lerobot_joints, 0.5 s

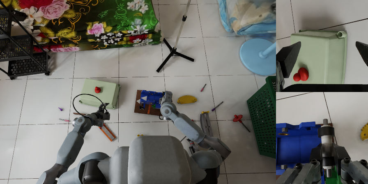R joints -49 58 -16 107 87 -31 71, 458 -149 193, 49 -6 -87, -13 -99 -1, 17. L joints 89 -41 -27 -108 35 -5 36, 380 266 188, 52 -37 -77, -80 10 -59, 85. Camera 59 51 1515, 32 0 -95, 0 -100 0
{"right_j1.pos": -48.6, "right_j2.pos": 57.9, "right_j3.pos": -15.6, "right_j4.pos": 106.7, "right_j5.pos": 86.6, "right_j6.pos": -31.2, "right_j7.pos": 71.4, "right_grip.pos": 17, "left_j1.pos": 89.3, "left_j2.pos": -40.6, "left_j3.pos": -27.0, "left_j4.pos": -107.6, "left_j5.pos": 34.8, "left_j6.pos": -5.2, "left_j7.pos": 36.2, "left_grip.pos": 83}

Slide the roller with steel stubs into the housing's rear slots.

{"right_j1.pos": -45.2, "right_j2.pos": 56.1, "right_j3.pos": -21.0, "right_j4.pos": 105.4, "right_j5.pos": 88.2, "right_j6.pos": -26.7, "right_j7.pos": 70.5, "right_grip.pos": 3, "left_j1.pos": 89.3, "left_j2.pos": -40.6, "left_j3.pos": -27.0, "left_j4.pos": -107.6, "left_j5.pos": 34.8, "left_j6.pos": -5.2, "left_j7.pos": 36.2, "left_grip.pos": 84}
